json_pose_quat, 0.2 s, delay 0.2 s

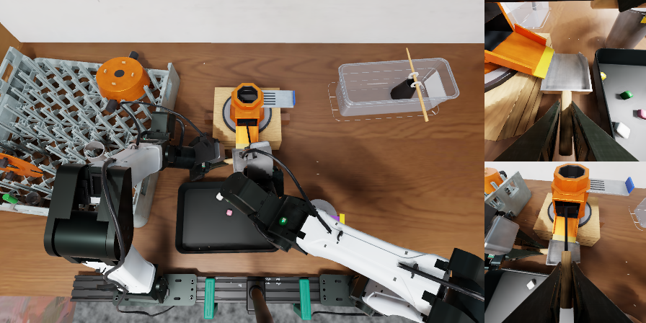R 281 11 135, 76 12 -64, 15 -99 0, 13. L 322 91 52, 10 -83 -54, -99 -10 -3, 14. Camera 64 35 789, 33 1 -94, 1 -100 0
{"right": {"position": [0.281, 0.011, 0.135], "rotation": [0.035, -0.904, -0.069, -0.421], "gripper": 0.013}, "left": {"position": [0.322, 0.091, 0.052], "rotation": [0.311, 0.648, -0.592, 0.364], "gripper": 0.014}}

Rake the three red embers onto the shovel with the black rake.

{"right": {"rotation": [0.034, -0.904, -0.069, -0.421], "gripper": 0.000}, "left": {"position": [0.318, 0.091, 0.046], "rotation": [0.319, 0.651, -0.588, 0.359], "gripper": 0.000}}
